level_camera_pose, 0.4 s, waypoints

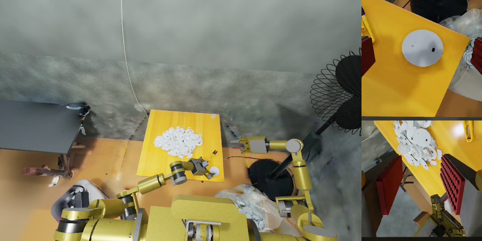R 366 1046 638, -74 58 34, 28 73 -63, 35. L 225 1170 534, 65 71 28, 41 -1 -91, 81. Camera 1270, 2 78 62, 100 -3 0
R592762409426558534528573437035 L556793384565571528541499409081

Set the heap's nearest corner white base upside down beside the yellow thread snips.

R592762409426558534528573437037 L556792383565571528541498409083
